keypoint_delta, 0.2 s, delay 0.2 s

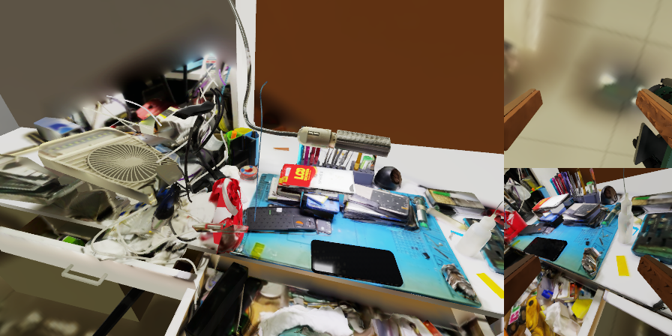R 528 366 193, -35 43 83, 92 30 24, 72. L -418 913 -131, 0 99 15, 100 0 2, 72. Base. Camera 529, 0 57 82, 100 0 0

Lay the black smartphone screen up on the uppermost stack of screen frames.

R500500500500500500500500500 L500500500500500500500500500 B513501502
